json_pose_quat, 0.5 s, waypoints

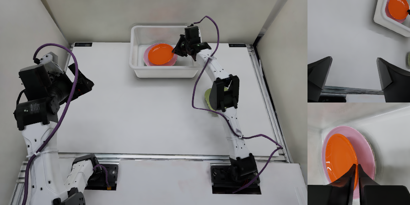R 648 -63 80, 72 33 -61, -5 -86 -51, 4. L 262 320 296, 81 -6 -59, 23 -88 41, 87. Camera -98 45 877, 46 1 -89, 1 -100 0
{"right": {"position": [0.648, -0.063, 0.080], "rotation": [0.236, -0.890, 0.125, -0.370], "gripper": 0.004}, "left": {"position": [0.262, 0.320, 0.296], "rotation": [0.135, 0.868, 0.199, 0.434], "gripper": 0.087}}

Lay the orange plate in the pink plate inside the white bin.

{"right": {"position": [0.656, -0.060, 0.093], "rotation": [0.265, -0.877, 0.100, -0.388], "gripper": 0.000}, "left": {"position": [0.262, 0.320, 0.295], "rotation": [0.132, 0.869, 0.201, 0.433]}}
